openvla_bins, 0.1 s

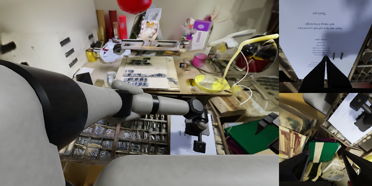R 425 163 396, 1 69 72, -49 -63 60, 89. L 259 203 636, -2 59 81, -99 -15 9, 3. Base. Camera 522, 0 -69 -72

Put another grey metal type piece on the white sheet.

128 128 128 128 128 128 253 129 128 127 128 129 129 0 128 128 128
